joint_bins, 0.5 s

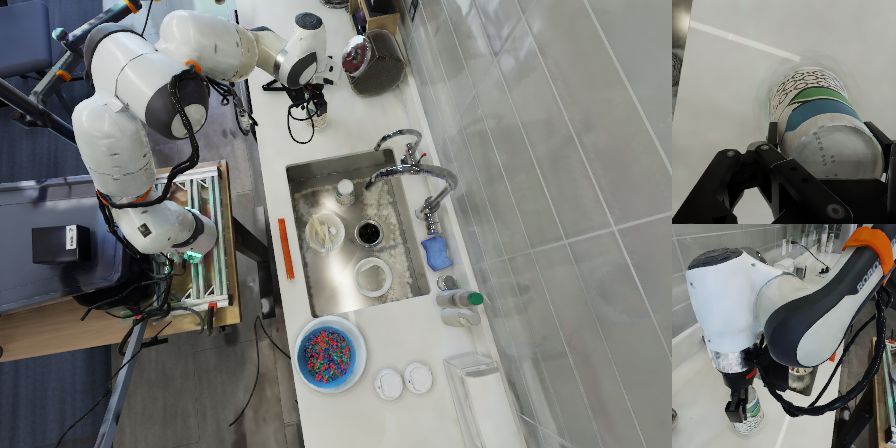R joints 30 24 10 -115 -7 138 23, 466 378 277, -3 -2 -100, -34 94 -1, 68. Camera 433 -297 1244, 4 24 -97, 99 -16 0

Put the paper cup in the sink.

110 105 124 94 135 141 108 195
